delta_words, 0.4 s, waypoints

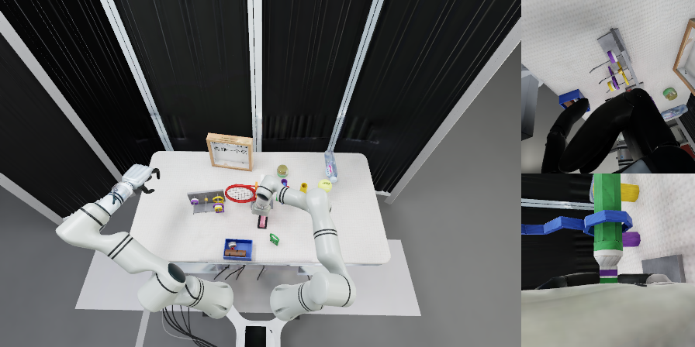R 34 1148 651, 52 31 80, -12 95 -29, 19, tips -15 98 107, -32 117 133, -29 87 77, -41 86 60, -60 81 54. L -435 974 614, 51 86 6, 29 -24 93, 45, tips 19 90 118, 42 126 140, 36 84 80, 49 85 63, 64 81 53. Camera 1255, 0 83 56, 100 1 0

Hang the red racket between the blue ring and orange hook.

R right 1 down 9 near 2 tipright 4 close 19t500500500i500500500 L right 0 tipaway 0 open 5t500500500i500499500l500500500
